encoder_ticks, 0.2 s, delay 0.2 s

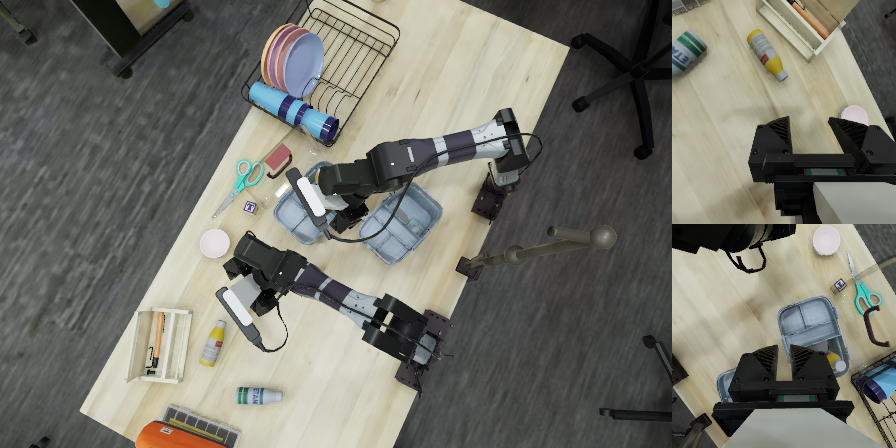R joints 39 109 106 -58 -9 -16, 356 78 199, 29 43 -86, 84 -54 1, 21. L joints -2 111 85 -35 -30 -60, 477 321 111, 43 49 -76, 86 -47 20, 68. Camera 239 257 1244, 9 -16 -98, -90 -45 -1
2492,3287,3258,1391,1951,1865,21,2020,3310,3010,1649,1706,1363,68

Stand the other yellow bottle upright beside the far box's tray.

2497,3270,3251,1409,1923,1850,20,2098,3541,3304,1394,1504,1018,68
